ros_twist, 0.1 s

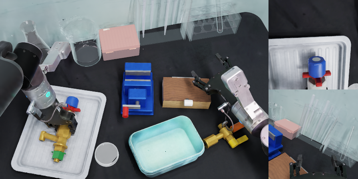R 589 -211 118, 94 32 -12, 35 -87 34, 69. L 517 180 28, -10 -17 -98, -32 -93 20, 35. Camera 98 59 852, 52 -8 -85, -15 -99 0

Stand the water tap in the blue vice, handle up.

right_twist: {linear: {x: 0.000, y: 0.000, z: 0.000}, angular: {x: 0.00, y: 0.00, z: 0.00}}
right_gripper: {position: 0.069}
left_twist: {linear: {x: -0.010, y: -0.006, z: -0.005}, angular: {x: -0.03, y: 0.02, z: -0.02}}
left_gripper: {position: 0.021}
